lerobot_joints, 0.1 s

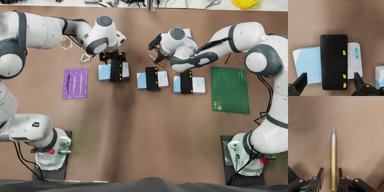R joints 15 45 27 -103 -36 155 14, 524 -51 26, 16 19 -97, 75 -66 -1, 30. L joints 2 19 -37 -126 19 139 -49, 449 219 106, -1 2 -100, 2 -100 -2, 88. Camera -150 25 1118, 36 1 -93, 3 -100 0
{"right_j1.pos": 15.1, "right_j2.pos": 45.3, "right_j3.pos": 27.4, "right_j4.pos": -102.5, "right_j5.pos": -35.9, "right_j6.pos": 154.7, "right_j7.pos": 13.9, "right_grip.pos": 34, "left_j1.pos": 1.8, "left_j2.pos": 18.6, "left_j3.pos": -37.1, "left_j4.pos": -126.5, "left_j5.pos": 18.6, "left_j6.pos": 139.1, "left_j7.pos": -49.4, "left_grip.pos": 100}

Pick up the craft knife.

{"right_j1.pos": 15.7, "right_j2.pos": 46.2, "right_j3.pos": 27.0, "right_j4.pos": -101.7, "right_j5.pos": -36.0, "right_j6.pos": 154.8, "right_j7.pos": 14.1, "right_grip.pos": 35, "left_j1.pos": 1.8, "left_j2.pos": 18.6, "left_j3.pos": -37.1, "left_j4.pos": -126.5, "left_j5.pos": 18.6, "left_j6.pos": 139.1, "left_j7.pos": -49.4, "left_grip.pos": 100}
